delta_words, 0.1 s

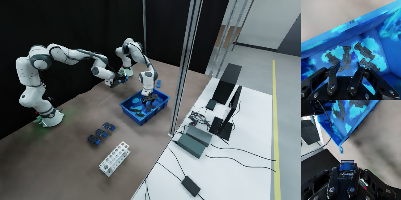R -266 763 1150, 52 64 56, -80 60 6, 50. L -20 933 967, -3 100 -6, -92 -5 -39, 62. Camera 1020, 0 67 75, 100 0 0

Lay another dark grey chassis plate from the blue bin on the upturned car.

R left 15 down 68 near 4 tipaway 12 cw 23 tipleft 18 close 40 L right 8 down 60 tipaway 3 tipright 1 open 1
